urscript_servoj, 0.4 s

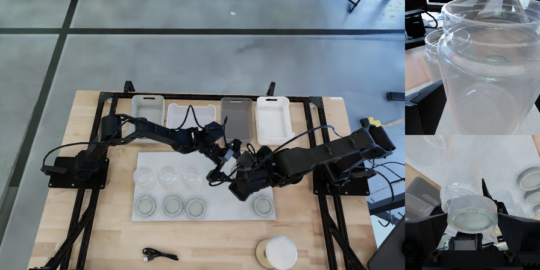R joints 19 92 82 -62 25 53, -34 -106 188, 32 37 -87, -77 63 -1, 72. L joints 11 125 75 25 40 17, -11 -109 103, -51 -79 -34, -84 54 0, 75. Camera -301 17 1019, 43 1 -90, 3 -100 0
servoj([0.3269, 1.6098, 1.4239, -1.0877, 0.4363, 0.9173]) # right
rq_move(24) # right
servoj([0.1933, 2.1812, 1.3100, 0.4416, 0.6975, 0.2998]) # left
rq_move(17) # left

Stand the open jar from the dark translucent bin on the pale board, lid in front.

servoj([0.5524, 1.9204, 1.6695, -1.3394, 0.5297, 1.5984]) # right
rq_move(68) # right
servoj([0.1684, 2.2882, 1.2446, 0.6379, 0.6272, 0.2591]) # left
rq_move(53) # left
